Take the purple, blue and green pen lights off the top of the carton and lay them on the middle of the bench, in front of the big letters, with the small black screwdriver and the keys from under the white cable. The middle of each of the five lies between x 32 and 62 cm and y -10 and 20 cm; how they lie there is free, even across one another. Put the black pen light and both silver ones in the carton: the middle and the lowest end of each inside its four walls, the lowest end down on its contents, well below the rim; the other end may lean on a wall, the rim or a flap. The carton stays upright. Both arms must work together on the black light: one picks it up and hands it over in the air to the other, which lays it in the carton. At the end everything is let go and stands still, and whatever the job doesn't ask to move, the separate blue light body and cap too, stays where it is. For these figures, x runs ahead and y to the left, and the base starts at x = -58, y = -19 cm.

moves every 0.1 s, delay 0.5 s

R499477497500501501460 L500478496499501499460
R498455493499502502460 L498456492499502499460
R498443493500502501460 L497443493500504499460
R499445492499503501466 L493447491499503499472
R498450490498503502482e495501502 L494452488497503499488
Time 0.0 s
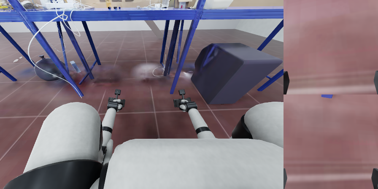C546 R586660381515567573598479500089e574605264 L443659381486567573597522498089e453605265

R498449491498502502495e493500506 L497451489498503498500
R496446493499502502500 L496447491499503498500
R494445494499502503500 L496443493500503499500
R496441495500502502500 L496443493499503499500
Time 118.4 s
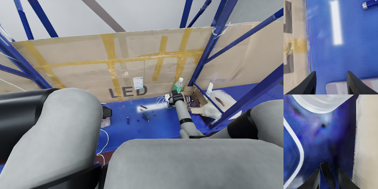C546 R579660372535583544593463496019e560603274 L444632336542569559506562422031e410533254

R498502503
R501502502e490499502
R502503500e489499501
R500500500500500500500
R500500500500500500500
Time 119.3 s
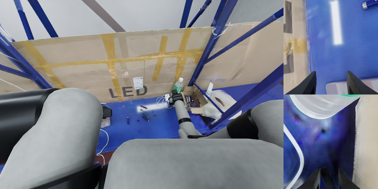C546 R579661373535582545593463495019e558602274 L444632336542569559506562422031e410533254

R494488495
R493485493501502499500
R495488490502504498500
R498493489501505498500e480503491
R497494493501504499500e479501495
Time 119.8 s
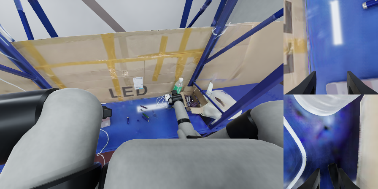C546 R579661373535582545593463496019e556603273 L444632336542569559506562422031e410533254

R496496496
R500498498
R502499498
R502499498
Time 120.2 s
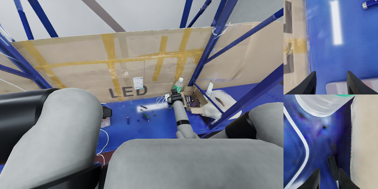C546 R577656371538580547592461492019e554604271 L444632336542569559506562422031e410533254

R502499499e493498500
R502500499e492498501
R501501500
R501502502
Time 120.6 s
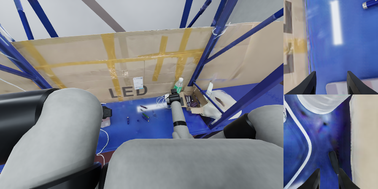C546 R576654370539579547592462489019e549605270 L444632336542569559506562422031e410533254

R504503503
R504505503
R502502504
R502500506
R502501507
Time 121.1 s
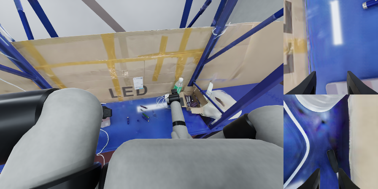C546 R576655370539580546592461489019e548605270 L444632336542569559506562422031e410533254

R502500505e492496505
R501498503e492497503
R498497503
R499498502
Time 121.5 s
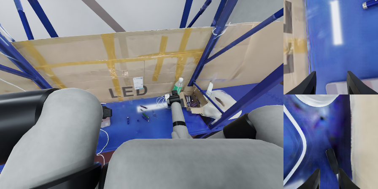C546 R578658370539580545592462489019e548604270 L444632336542569559506562422031e410533254

R500498502
R500498502
hold
hold
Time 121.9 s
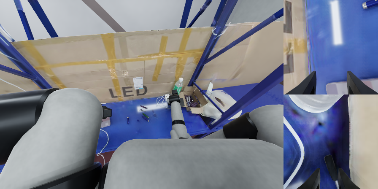C546 R578658371540580546591461489019e547604271 L444632336542569559506562422031e410533254

hold
R501501500
R501503501
R502504502
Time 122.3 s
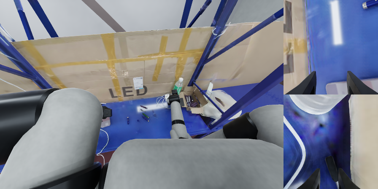C546 R578658371539580546592462489019e546604272 L444632336542569559506562422031e410533254

R502504503
R502500505
R501499505
R501499504
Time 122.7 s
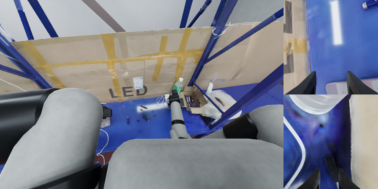C546 R578659371539580546592461489019e546603272 L444632336542569559506562422031e410533254

R502500502
R501500501
R501501501
R501502501
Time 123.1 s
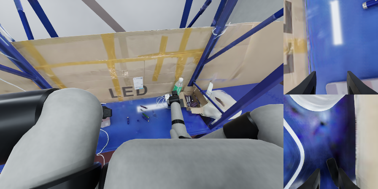C546 R579661372539580546592461489019e546603273 L444632336542569559506562422031e410533254

Re495497502
R500502500500501500494e495497502
R499502500500500500494
R499502500499500500484
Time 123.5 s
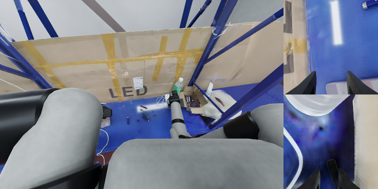C546 R580661373539580546592461489019e546603274 L444632336542569559506562422031e410533254

R499502499499500501487
R498504497
R499504496
R499504496
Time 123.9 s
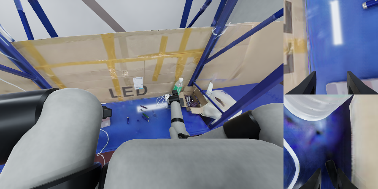C546 R580661374540579547591460488015e545602275 L444632336542569559506562422031e410533254

R500503497
R498499496
R497495495
R494487493499499501500
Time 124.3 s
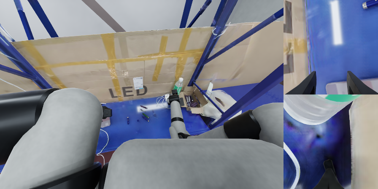C546 R580661375540579547591460489000e545602275 L444632336542569559506562422031e410533254

R493475495501497500500
R495468494502496500500
R495469490501494501500
R499481492500496500500
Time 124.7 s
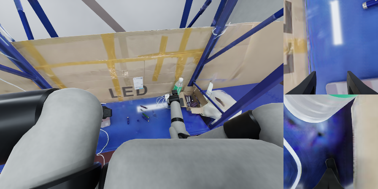C546 R580662374539580546592461489000e546602274 L444632336542569559506562422031e410533254

R503492498
R502497500
R502497500
R502496501
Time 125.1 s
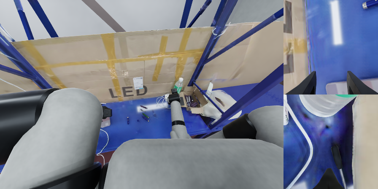C546 R576655371535580548593464492000e547604270 L444632336542569559506562422031e410533254

R502496501
R501496501
R501496501
R501497501
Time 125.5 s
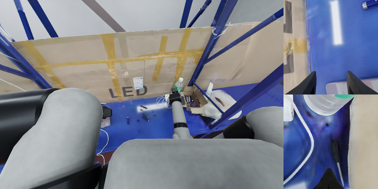C546 R575651369533581549593465496000e550606267 L444632336542569559506562422031e410533254

R501498500
R500498500
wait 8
R499486497 L503499503499494501500
R497473493 L507500506498489501500
R507471492502501500516 L514500507497486501500
R520479491503503500516 L514499511497484503500
R532490492504505498513 L517498512497483502500
R534500493504505498500 L517498512498483502500
R533505494504505499500 L517499511497483502500
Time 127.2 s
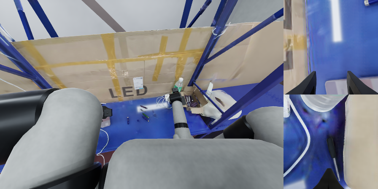C546 R575648368534581548593464495000e551606266 L444633336538571560510561421031e410533254

R533503495505505499500 L519499510497483501500
R531500497505504499500 L520498510497483498500
R530501497505504500500 L521498510497484497500
R526501498505504500500 L520497511497484495500
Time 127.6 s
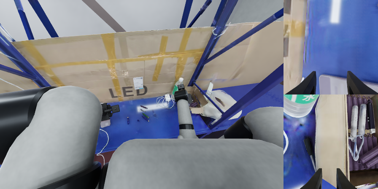C546 R584639365537578551592463488015e554607264 L448634340519575563526558423031e411537256

R521501498504503500500 L521497509497484493500
R508501500 L519499506497485492500
L518503502497486490500e509547493
R498501502 L516504501497487488500e510558482
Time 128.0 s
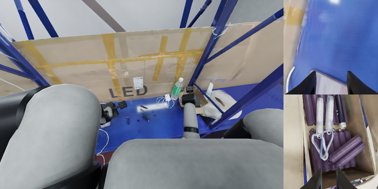C546 R599640363543574552590462479015e555608262 L453636342502580560545553428031e413546260

R498501502 L521510491495488486500
L524514485493489484500
L520505494497489484500
L518502497498490484500
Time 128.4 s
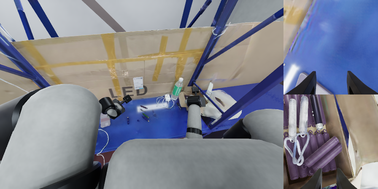C546 R607640362546571553589462474015e555608261 L460635345497582558563546437031e415555265

L517503495498491485500
L511502496498494491500e521527486
L510500497499495492500e522525488
L511499499499494491500
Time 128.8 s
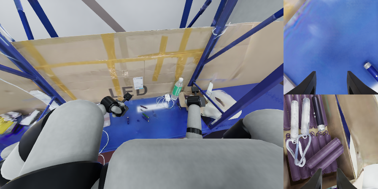C546 R606640362545571554589462474015e555608261 L466636346502584554582530451031e421577257

L511500499499494491500
L508500499499496493500
L506499499499495494500e524519490
L507498500499494492500e531522489
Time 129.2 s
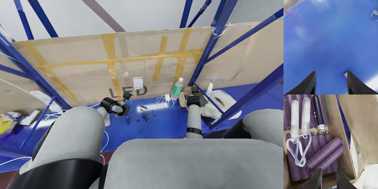C546 R606640362545571554589463474015e555608261 L470637345509584553590516460031e428588252

L509499499500496493500
L505498499500499497500
L500497501
L499497501
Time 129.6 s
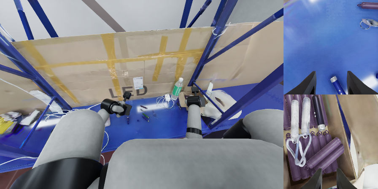C546 R606640362545571554589463474015e555608261 L473637345515583553594504467031e435596248

L499497501
L499497501
L500497501
L500498500
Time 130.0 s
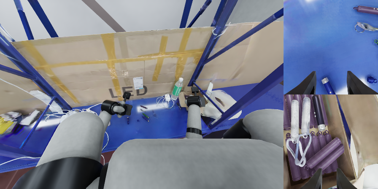C546 R606640362545571554589463474015e555608261 L476638345518583553596498471031e442601246

hold
hold
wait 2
B500505500
B500510500
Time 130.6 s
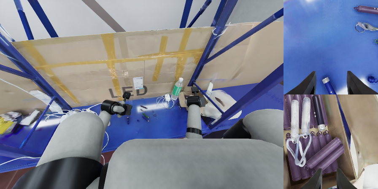C546 R606640362545571554589463474015e555608261 L475638345518583553596498471031e442601246

B500515500
B500518500
B500519500
B501519500
B501519500
B501519500
B501519500
B500519500
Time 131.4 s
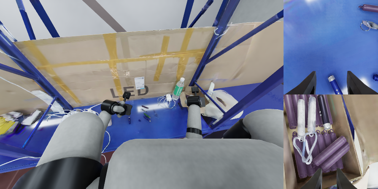C545 R605638364546571554589463474015e553606264 L474636348518583553596498471031e440599249

B500518500
B500518500
B501518500
B501519500
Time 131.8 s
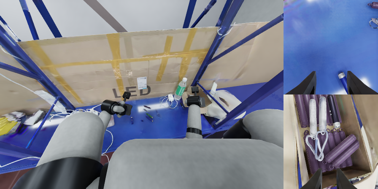C547 R604641360546571553589463473015e551609259 L473638344519583553595498470031e438602245

B501519500
B501519500
B500519500
B500519500
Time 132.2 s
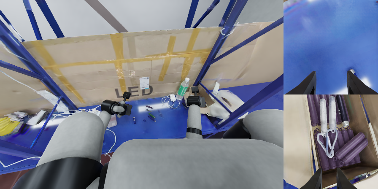C546 R608639361547571553588463472015e554608261 L477637347519583553595498469031e441600249

B500519500
B501519500
B501519500
B501519500
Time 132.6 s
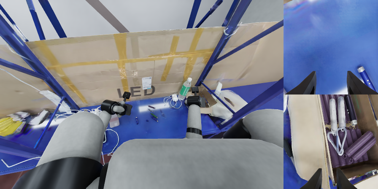C547 R604640362545571554589463474015e553608261 L473637344518583554596498471031e440600245

B501519500
B500519500
B500519500
B500519500
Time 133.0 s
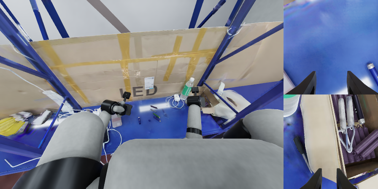C546 R607639360546571553589463473015e555607259 L476637344518583553595498470031e442600245

B501519500
B501519500
B501518500
B501518500
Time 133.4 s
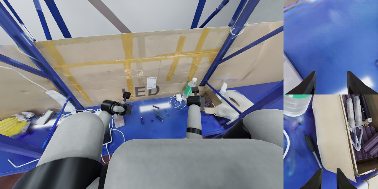C546 R605641362546571553589463474015e553609262 L474639346518583553596498470031e440602247

B500513500
B500509500
hold
hold
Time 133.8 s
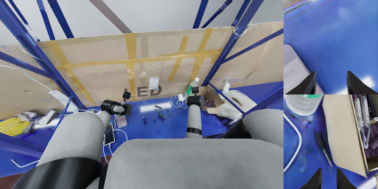C546 R604640365546571554589463474015e552609264 L473638348518583553596498471031e439601249

hold
hold
hold
R503506505
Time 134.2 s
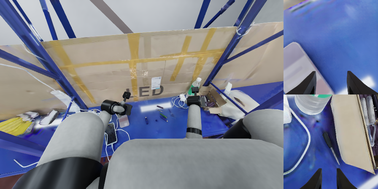C546 R607643362546571553589463473015e554611262 L475640347519583553595498470031e440604248

R506514510
R510520513
R511516519
R511514520
R510512517
R507505511
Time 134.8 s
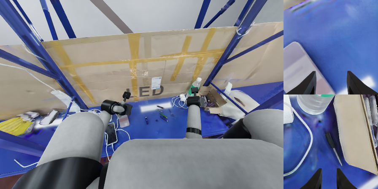C546 R607646363546572553589463474015e553611263 L475640347519583553595498470031e440604248

R506502510
R507503510
R507504509
R505501507
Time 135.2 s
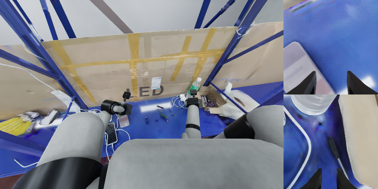C546 R611656368546572552589463474015e554609269 L475640347519583553595498470031e440604248

R505499506
R506499506
R506500506
R504499505
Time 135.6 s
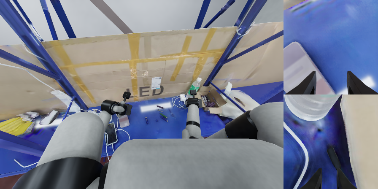C546 R614659371546572552589463473015e555607273 L475640347519583553595498470031e440604248

R505498505
R506499506
R505498504
R504496502
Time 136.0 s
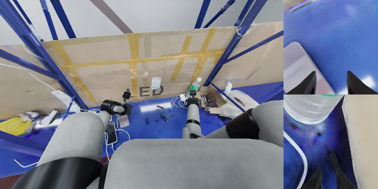C546 R615661373545572553589463473015e556605275 L475640347519583553595498470031e440604248

R504495502
R503495502
R503495502
R503496501
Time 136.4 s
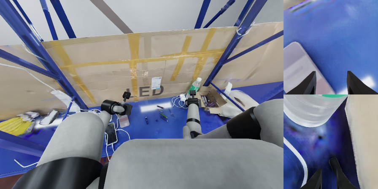C546 R615663374545572553589464473015e557604277 L475640347519583553595498470031e440604248

R502497500
R501498500
hold
hold
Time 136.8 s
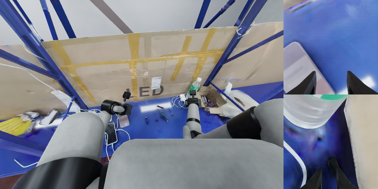C546 R616663375545572553589463473015e557604277 L475640347519583553595498470031e440604248

R502499501
R503500502
R503501503
R503502503
R502501502
R502500501
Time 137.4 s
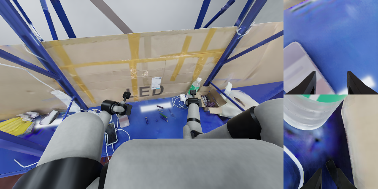C546 R616662375546572553589463473015e557604278 L475640347519583553595498470031e440604248

hold
hold
hold
hold
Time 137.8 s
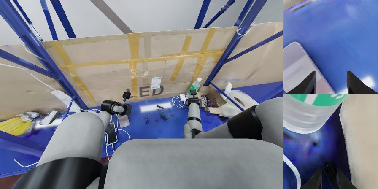C546 R618663376546571553589463473015e558603279 L475640347519583553595498470031e440604248

hold
hold
hold
R500500501
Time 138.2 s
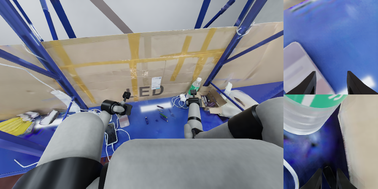C546 R618663376546571553589463473015e558602279 L475640347519583553595498470031e440604248

R501501501
R501501501
R502501501
R501500502
R501501501
R501501501500501501492
R501502500500501501492
hold
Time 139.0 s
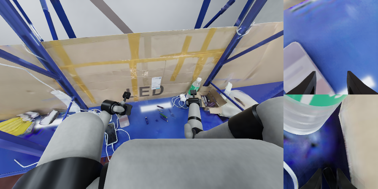C546 R618664376546572553589463473015e559602280 L475640347519583553595498470031e440604248

R498502499
R498502499
R498502499
R498502498
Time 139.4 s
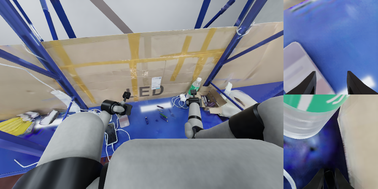C546 R619664377546571553589463472010e559601281 L475640347519583553595498470031e440604248

R499501499
hold
hold
hold
R498499499
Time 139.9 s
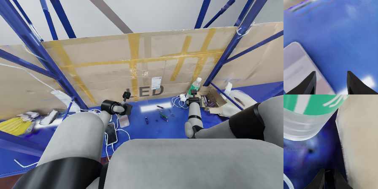C546 R619664378546571553589463472009e560601282 L475640347519583553595498470031e440604248

R497499498
R497497496
R496498494
R493497492499499501500
R492496490499498501500
R494496487499497502500
R495497485498497503500
R497496486498497502500
R499491487498497502500
